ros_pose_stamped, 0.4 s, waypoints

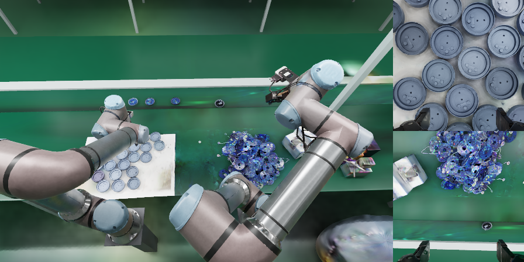R 369 -368 434, 50 -3 -87, 0 100 -3, 88. L 419 321 81, 0 0 -100, 57 82 0, 87. Camera -198 -4 1062, 56 -3 -83, -3 -100 1
right_pose: {position: {x: 0.3693, y: -0.3681, z: 0.4336}, orientation: {x: -0.004, y: 0.966, z: -0.014, w: 0.256}}
right_gripper: {position: 0.0876}
left_pose: {position: {x: 0.4190, y: 0.3212, z: 0.0808}, orientation: {x: 0.302, y: 0.953, z: 0.002, w: 0.001}}
left_gripper: {position: 0.0871}

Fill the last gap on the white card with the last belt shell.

finished: true
